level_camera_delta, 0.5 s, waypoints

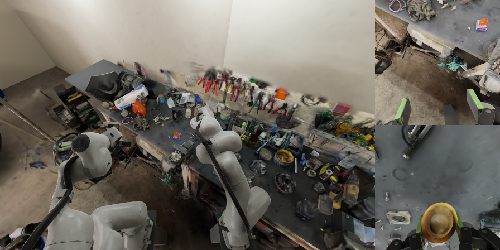R 207 1096 756, 34 93 -18, 47 0 88, 48. L -406 753 465, -2 86 50, 100 1 3, 88. Camera 1152, -2 78 63, 100 2 0

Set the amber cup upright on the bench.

R503500500520500540460
